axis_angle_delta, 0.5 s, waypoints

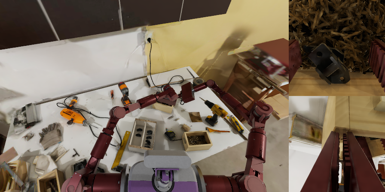R 663 -174 104, 7 74 -67, -100 10 0, 2. L 622 -93 65, 27 -9 -96, -33 -94 0, 58. Camera -104 72 1037, 64 1 -77, 2 -100 0

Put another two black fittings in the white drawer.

right position: -0.1 -0.1 -0.2; rotation: -0.84 -0.35 0.40 1.0; gripper: 0.3
left position: 0.1 -0.5 -0.1; rotation: 0.10 0.70 0.70 0.3; gripper: 5.8
